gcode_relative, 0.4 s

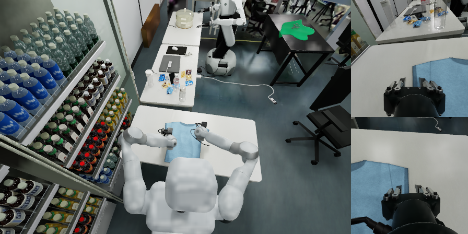R 622 -221 31, 43 -31 -85, -26 -94 21, 40. L 659 164 29, 75 21 -63, 11 -97 -20, 39. Camera -90 23 1309, 57 4 -82, 7 -100 0

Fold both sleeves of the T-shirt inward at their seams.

T1 G91 G1 X-6.0 Y1.4 Z-10.2 A0.1 B0.1 C-0.9 S25.6
T2 G91 G1 X-6.9 Y-2.1 Z-10.8 A0.0 B0.3 C0.2 S25.4
